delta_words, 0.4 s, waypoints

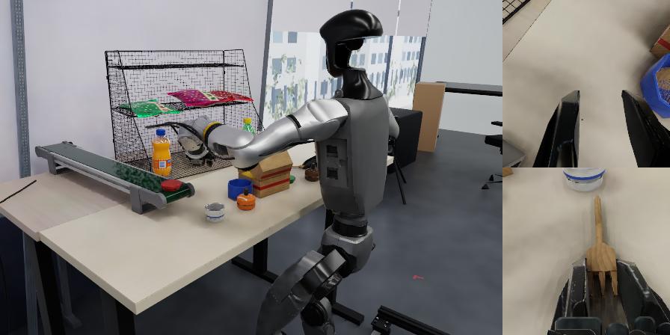R 199 435 1319, -89 44 -11, -11 3 99, 19. L -129 340 1037, 11 70 70, 99 1 -15, 28. Camera 443, 0 32 95, 100 -1 0

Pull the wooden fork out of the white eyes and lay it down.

R down 1 tipaway 0 open 27 L tipaway 0 open 1
